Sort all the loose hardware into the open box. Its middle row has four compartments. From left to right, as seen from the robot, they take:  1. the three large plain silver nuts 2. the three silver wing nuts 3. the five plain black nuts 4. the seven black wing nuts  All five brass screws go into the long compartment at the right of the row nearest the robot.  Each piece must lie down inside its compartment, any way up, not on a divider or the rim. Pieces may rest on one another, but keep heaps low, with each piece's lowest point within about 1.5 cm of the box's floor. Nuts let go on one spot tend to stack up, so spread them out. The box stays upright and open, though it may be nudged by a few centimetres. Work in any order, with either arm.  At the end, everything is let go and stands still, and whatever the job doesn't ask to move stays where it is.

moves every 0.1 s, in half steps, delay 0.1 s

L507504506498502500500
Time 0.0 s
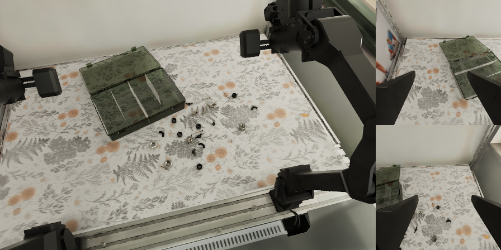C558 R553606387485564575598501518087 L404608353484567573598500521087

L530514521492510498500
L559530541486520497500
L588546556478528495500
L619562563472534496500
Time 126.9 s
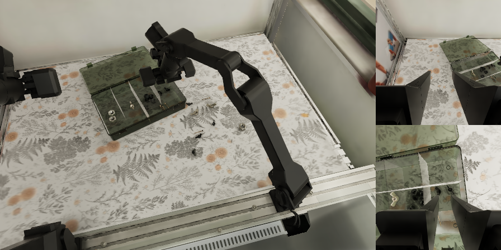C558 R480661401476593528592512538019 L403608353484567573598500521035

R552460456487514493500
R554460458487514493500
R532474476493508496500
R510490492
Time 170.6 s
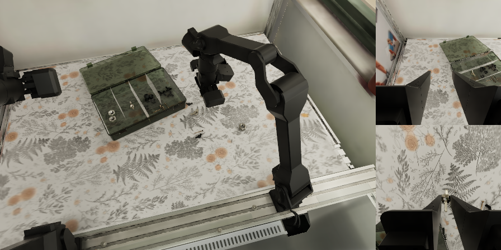C558 R515661387502600506529505404012 L403608353484567573598500521035

R478466499506484499490
R494488501502494500490
hold
hold
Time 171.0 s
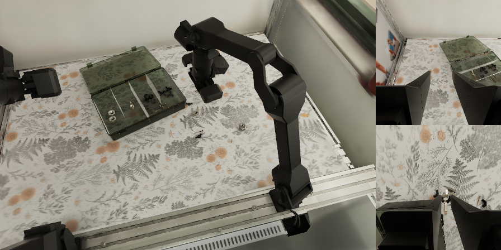C558 R511656387502600509538508408012 L403608353484567573598500521035

hold
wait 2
R498500502500498500490
R491500504502492500490
R480502506504484501490
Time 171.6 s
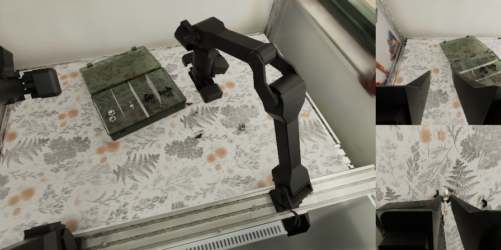C558 R511656387501600509539508408012 L403608353484567573598500521035

R470502508506474501490
R459502512508466502490
R450504512510458502490
R440504512512452503490
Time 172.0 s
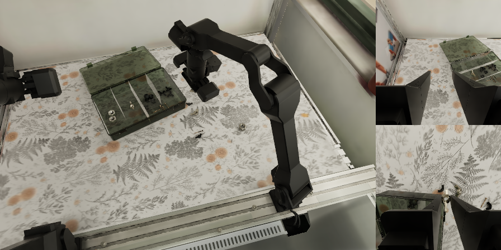C558 R505656389498599513556512418012 L403608353484567573598500521035

R434504510514448501490
R430504511516444501490
R425504508518440500490
R419504505520436500490
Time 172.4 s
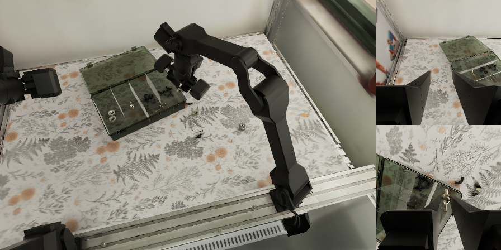C558 R492658391490597520581520445012 L403608353484567573598500521035

R419502505523436499490
R414504500523436499490
R415500496525436497490
R415502494525438497490
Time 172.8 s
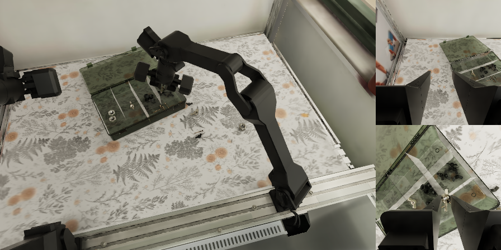C558 R476659391479594527596525489012 L403608353484567573598500521035

R420500491527440498490
R421500489527442498490
R425500486527444498490
R432498485525450497490
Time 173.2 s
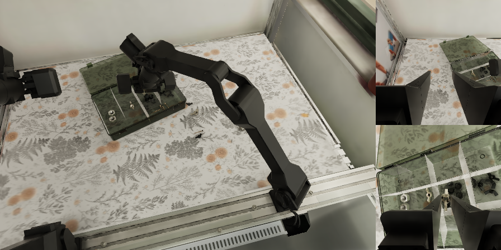C558 R460660389467589531592522534012 L403608353484567573598500521035

R438500485523454497490
R444498484521460498490
R452498486519466498490
R462498486516474499490
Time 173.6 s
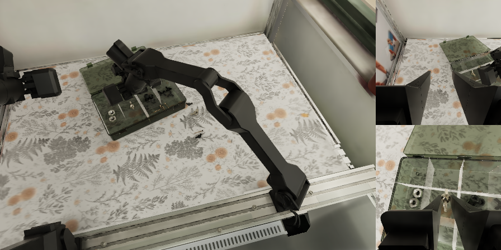C558 R448661386458585532577514563012 L403608353484567573598500521035

R473496490513482499490
R485500495506490499490
R492500498504494501490
hold
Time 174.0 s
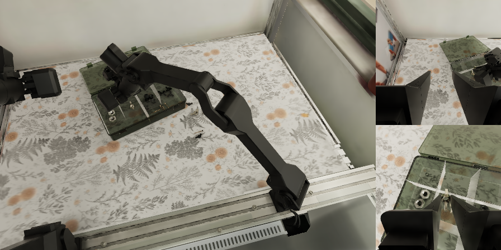C558 R443661384455583533569509572012 L403608353484567573598500521035

hold
hold
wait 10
R500510498
R501522496
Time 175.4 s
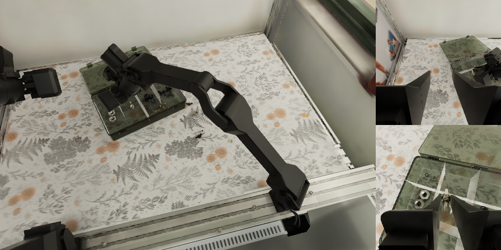C558 R443661385454583533568509572012 L403608353484567573598500521035

R502532498
R500530498
R500526500
R500524500
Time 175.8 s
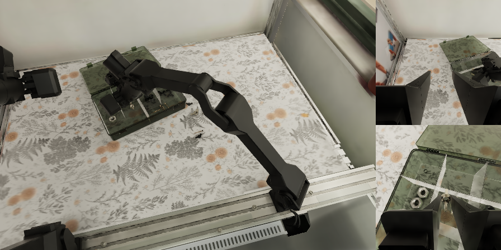C558 R443666384454582533568509573012 L403608353484567573598500521035

R500514500
R500512500
R502506502500500498514
R502502500500500498509
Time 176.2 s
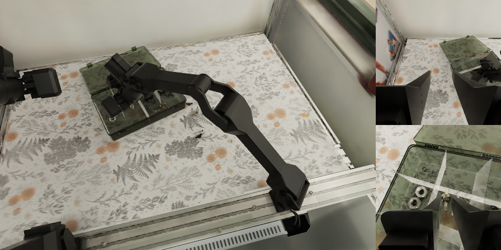C558 R443668384454582533568509573012 L403608353484567573598500521035

R502502500498502500508
R500504500498500500495
R500500502500500500505
hold
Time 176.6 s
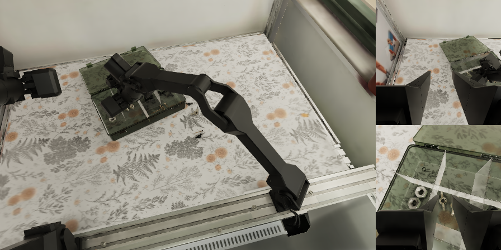C558 R443668384454583533568509573021 L403608353484567573598500521035

hold
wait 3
R502488498
R506476499
R513460495
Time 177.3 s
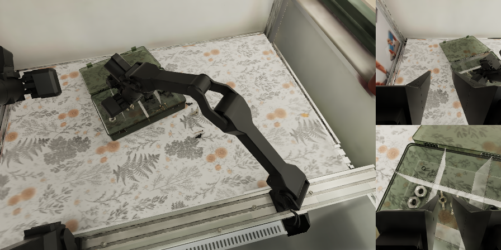C558 R444668384455583533568509573020 L403608353484567573598500521035

R520452492
R531458490500504500512
R539466490498510500512
R526482495498508500505
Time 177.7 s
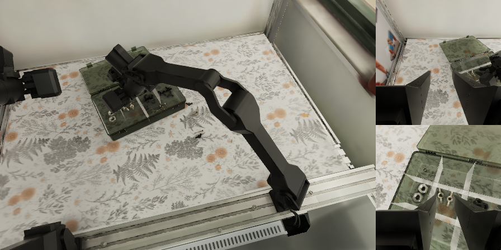C558 R448659382455583533569509572031 L403608353484567573598500521035

R507494497
hold
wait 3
R506498501
R521494507500506500500
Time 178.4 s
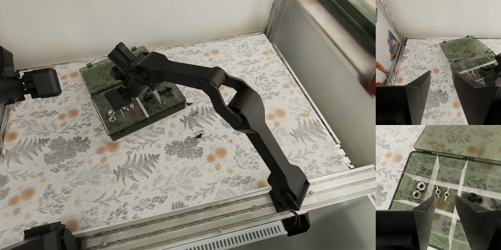C558 R451658382456583534571509569031 L403608353484567573598500521035

R542496513498512498500
R564496518499516496500
R582496518497522495500
R601498516495526495500
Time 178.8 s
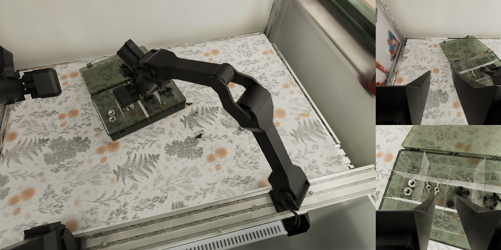C558 R460657384461584537577508563031 L403608353484567573598500521035

R614498510495530497500
R630502506495532495500
R638506497495536495500
R644512488495538495500
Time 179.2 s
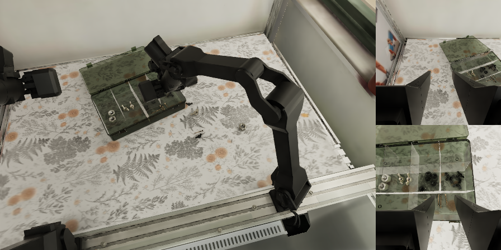C558 R484656386472587541589507545031 L403608353484567573598500521035

R648518479495538495500
R648522469495536495500
R641526461495536495500
R633532453495536495500
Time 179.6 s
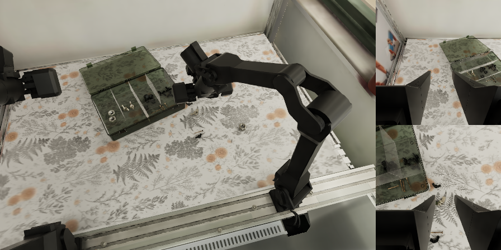C558 R513658381487589544598504521031 L403608353484567573598500521035

R622534447497534495500
R612534446497532495500
R597534447497528495500
R580532452498524498500
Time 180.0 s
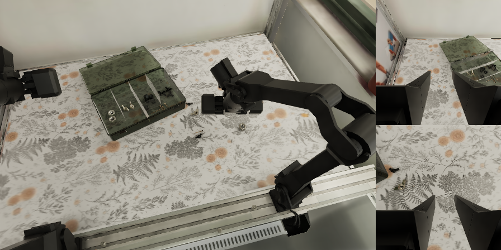C558 R537664370500590543600501498031 L403608353484567573598500521035

R564528459498520498500
R546520469498514498500
R527512481500508498500
R510506492
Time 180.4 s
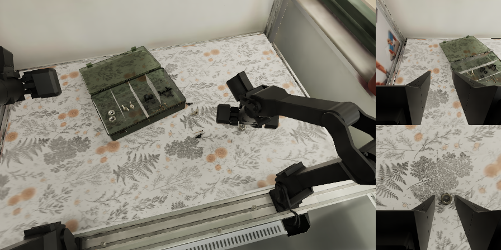C558 R548669363507591542599499486031 L403608353484567573598500521035

hold
hold
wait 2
R500510500500506502500
R500522498500510502500
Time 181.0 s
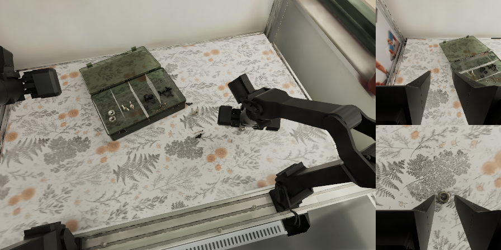C558 R549670362508590542599499484031 L403608353484567573598500521035

R502530498500508500500
R500530500
R500522500500502500500
R500514502
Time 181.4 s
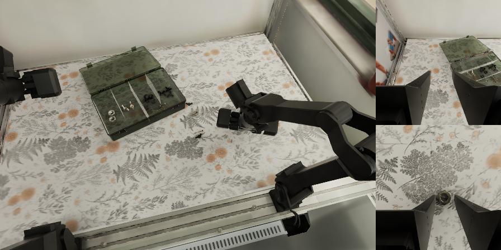C558 R549675362509590542598499480031 L403608353484567573598500521035

R500510500
R502506500
R502504500
R500502500500500500469
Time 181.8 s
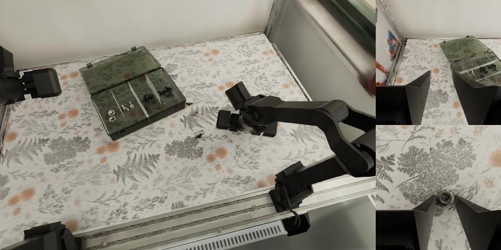C558 R549676362509590542598499480031 L403608353484567573598500521035

R500500500500500500469
R500500500498500500481
R500500500500500500483
R500500500500500500483
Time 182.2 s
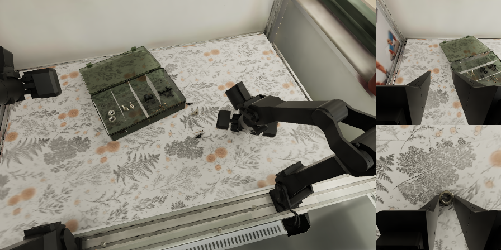C558 R549677362509590542598499480019 L403608353484567573598500521035

R500500500500500500483
R500478500
R500456500
R481454502502494500490
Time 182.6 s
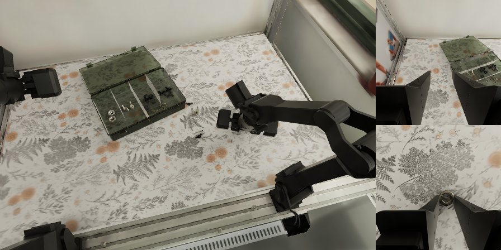C558 R549674362509590542598499480019 L403608353484567573598500521035

R464464505504490501490
R473482502502492500490
R491494502
R502500500
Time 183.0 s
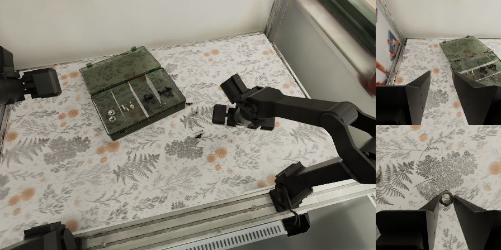C558 R544668362507590543599500485019 L403608353484567573598500521035

hold
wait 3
R495498503
R483492511500496500490
R467484521502490500490
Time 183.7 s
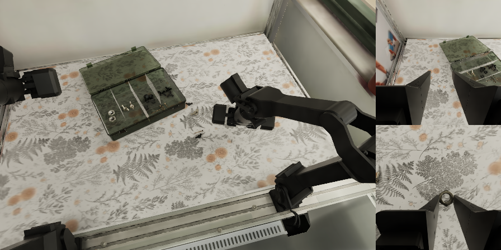C558 R544668363507590543599500485019 L403608353484567573598500521035

R450478532502482502490
R431472542503476503490
R416468547503472503490
R397466549503468503490
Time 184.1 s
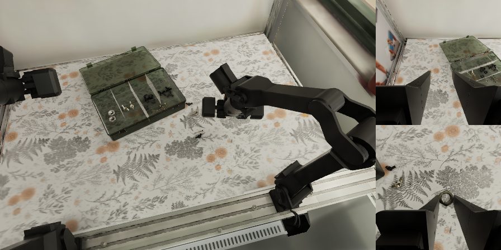C558 R533664370500589545600501498019 L403608353484567573598500521035

R385466551505466503490
R373470548505464503490
R362470544507460504490
R355474536507458504490
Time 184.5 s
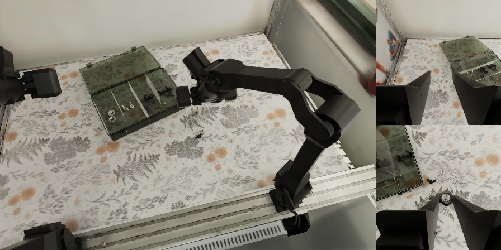C558 R509658380487588546598503522019 L403608353484567573598500521035

R349480529509456504490
R346484520509456504490
R347490508509458504490
R351494498509458504490
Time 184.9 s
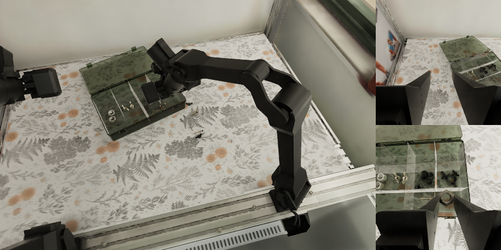C558 R479655386470585544586504550019 L403608353484567573598500521035

R357500490511458504490
R367506481511462504490
R377508473509464504490
R390508470509468506490
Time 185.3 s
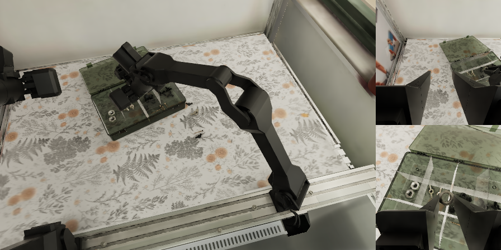C558 R451656383456581539569502572019 L403608353484567573598500521035

R406508469509470506490
R423512469507476504490
R437508472505480503490
R456506478506486501490
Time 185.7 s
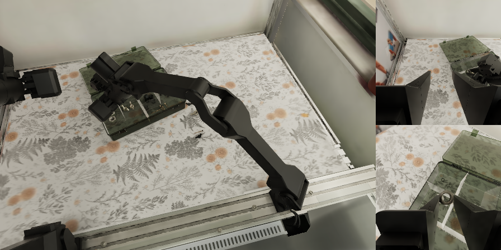C558 R433659377446577534553500584019 L403608353484567573598500521035

R474504486504490501490
R493502496
hold
hold
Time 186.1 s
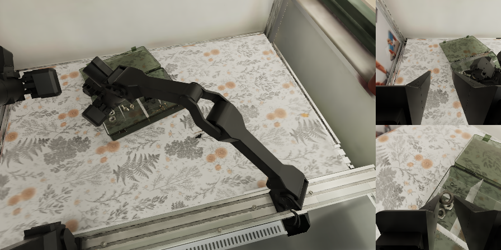C558 R429660375444576532549499587019 L403608353484567573598500521035

hold
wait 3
R498510500
R497524497
R498530500
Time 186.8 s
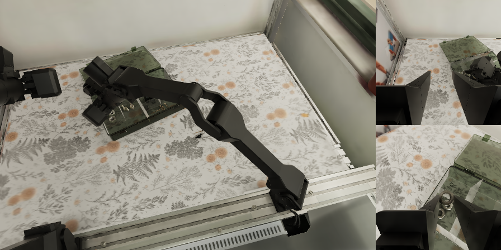C558 R429661375444576532549499587019 L403608353484567573598500521035

R498534498
R500524500
R500512502
R500506500
